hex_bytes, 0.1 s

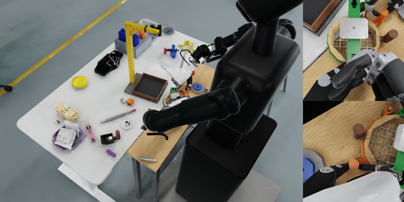R 192 1110 957, 16 90 -41, -92 -2 -40, 16, tips -15 126 190, -16 170 200, -26 128 150, -48 134 143, -69 139 137. L 141 1091 829, -7 87 50, 99 0 15, 21, tips 57 134 191, 60 178 201, 60 135 146, 80 139 136, 101 145 128. Camera 1143, 0 78 62, 100 0 0

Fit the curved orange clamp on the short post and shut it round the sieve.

7FC8027F98047FD7F8FFF800800800800800800800800800800800800800800800800800800800800800FFF800800800800800800800800800800800800800800800
